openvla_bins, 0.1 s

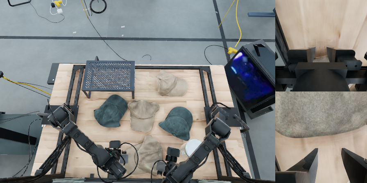R 161 390 881, -10 18 98, 20 -96 20, 29. L -106 383 913, 22 39 89, -1 -91 41, 27. Camera 1016, 0 -42 -91

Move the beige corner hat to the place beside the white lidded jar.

128 124 121 128 128 128 96 128 128 128 128 128 128 89
